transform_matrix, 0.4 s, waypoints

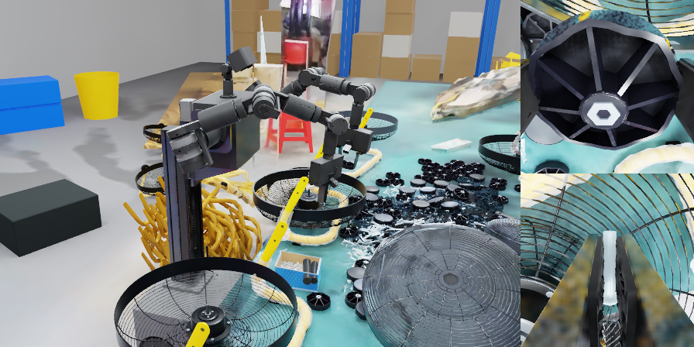R 486 -139 146, -9 -2 -100, -35 -94 5, 5. L 523 201 180, -13 9 -99, -97 18 14, 63. Base. Head 0 60. Camera 786 -1782 849, -29 89 -34, 95 31 0
right matrix: 0.934 -0.347 -0.086 0.486 -0.350 -0.937 -0.019 -0.139 -0.074 0.047 -0.996 0.146; gripper: 0.005
left matrix: -0.191 -0.973 -0.129 0.523 -0.979 0.180 0.091 0.201 -0.066 0.143 -0.988 0.180; gripper: 0.063
base: 0.000 0.000 0.000
head: 0.000 1.052

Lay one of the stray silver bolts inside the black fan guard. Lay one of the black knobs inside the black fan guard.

right matrix: 0.897 -0.435 -0.075 0.482 -0.437 -0.899 -0.019 -0.134 -0.059 0.049 -0.997 0.139; gripper: 0.000
left matrix: -0.162 -0.979 -0.121 0.515 -0.983 0.149 0.111 0.181 -0.091 0.137 -0.986 0.179; gripper: 0.023
head: 0.000 1.051
